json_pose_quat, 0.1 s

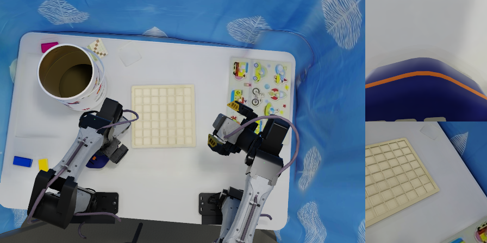R 239 -186 216, 56 62 -56, 82 -50 27, 94. L 190 174 26, -10 10 -99, -62 -78 -1, 93. Camera 81 -79 1364, 14 0 -99, 1 -100 0
{"right": {"position": [0.239, -0.186, 0.216], "rotation": [0.117, -0.736, -0.487, -0.455], "gripper": 0.094}, "left": {"position": [0.190, 0.174, 0.026], "rotation": [0.030, -0.942, 0.327, 0.064], "gripper": 0.093}}

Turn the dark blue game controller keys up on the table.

{"left": {"position": [0.177, 0.177, 0.026], "rotation": [0.028, -0.943, 0.323, 0.080], "gripper": 0.094}}
